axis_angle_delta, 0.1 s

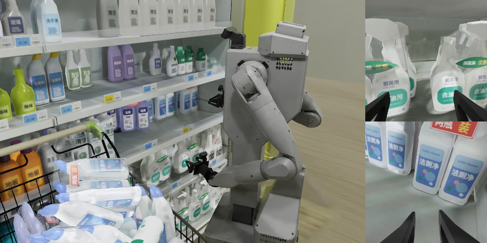R 328 -297 425, 98 0 -18, 3 -98 18, 27. L 314 80 168, 84 -52 15, -53 -85 -1, 73. Camera -272 1676 1031, 35 -87 -34, -93 -38 0

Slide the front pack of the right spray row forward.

right position: 0.0 0.3 0.2; rotation: -0.16 -0.19 0.97 0.9; gripper: 2.7
left position: -0.3 0.0 -0.2; rotation: -0.21 0.96 -0.19 1.0; gripper: 7.4
